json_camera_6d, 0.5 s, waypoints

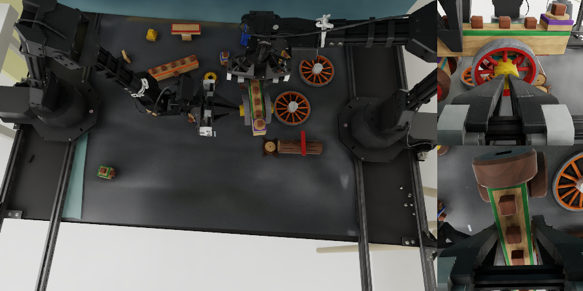R 97 -164 736, 2 24 97, 100 3 -2, 32. L 46 -100 755, 100 5 0, -5 96 -27, 2. Camera 811, 1 -27 -96
{"right": {"position": [0.097, -0.164, 0.736], "rotation": [0.034, -0.969, 0.244, 0.999, 0.029, -0.024], "gripper": 0.032}, "left": {"position": [0.046, -0.100, 0.755], "rotation": [0.012, -0.273, -0.962, -0.054, 0.961, -0.273], "gripper": 0.002}}

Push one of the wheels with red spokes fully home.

{"right": {"position": [0.092, -0.162, 0.735], "rotation": [0.057, -0.965, 0.256, 0.998, 0.057, -0.006], "gripper": 0.000}, "left": {"position": [0.030, -0.101, 0.754], "rotation": [-0.001, -0.272, -0.962, -0.051, 0.961, -0.271], "gripper": 0.001}}
